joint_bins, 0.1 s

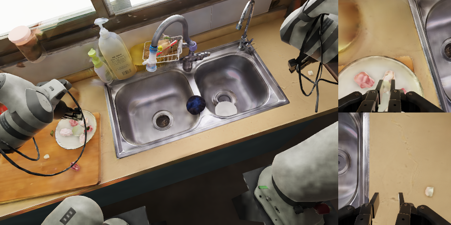R joints -5 6 -27 -152 28 165 -60, 383 -562 83, 20 -4 -98, 0 -100 4, 36. L joints 42 11 -33 -147 -9 162 33, 481 351 76, 14 -14 -98, -28 -95 10, 16. Camera -4 -2 807, 46 -2 -89, -28 -95 -12

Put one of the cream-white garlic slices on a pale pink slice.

115 139 133 140 150 125 109 103 128 128 128 128 128 128 128 0
